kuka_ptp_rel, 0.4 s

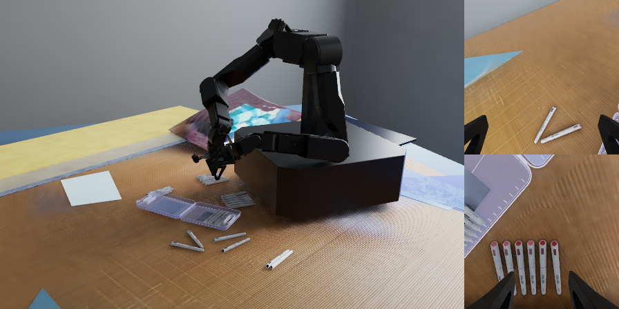R joints -52 10 100 -79 -117 -68 23, 353 -32 127, 3 -1 -100, -2 -100 1, 48. L joints -3 -13 -7 104 -6 -1 -33, 445 227 295, 93 0 -38, -13 -94 -31, 99. Camera 908 1682 881, -32 -88 -34, -94 35 0

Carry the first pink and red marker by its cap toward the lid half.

R: PTP_REL {A1 3.29, A2 -6.24, A3 -0.09, A4 10.31, A5 3.59, A6 3.67, A7 4.09}
R: GRIP(21.6)
L: GRIP(100.0)
